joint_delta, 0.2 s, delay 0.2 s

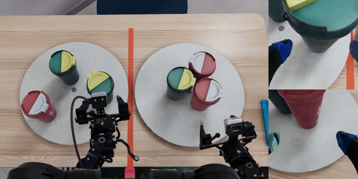R joints -44 41 8 94 33 13 8, 219 -267 116, 84 19 -50, 21 -98 -1, 90. L joints 15 -3 26 95 -4 35 19, 288 93 102, 83 12 -55, 14 -99 0, 90. Camera 16 -22 964, 34 2 -94, 2 -100 -1

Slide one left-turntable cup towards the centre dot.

R500500500500500500500501 L439531473382472485414501
